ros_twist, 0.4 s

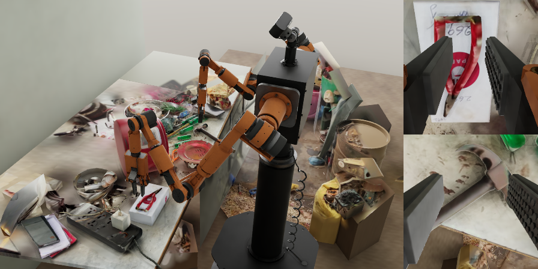R 474 -260 106, 7 3 -100, 45 -90 0, 48. L 472 400 139, 2 1 -100, 100 5 2, 26. Camera -250 1517 1313, 31 -77 -56, -93 -37 0

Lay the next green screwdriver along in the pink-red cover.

right_twist: {linear: {x: 0.105, y: 0.144, z: -0.059}, angular: {x: -0.08, y: 0.15, z: 0.44}}
right_gripper: {position: 0.039}
left_twist: {linear: {x: 0.000, y: 0.000, z: 0.000}, angular: {x: 0.00, y: 0.00, z: 0.00}}
left_gripper: {position: 0.026}
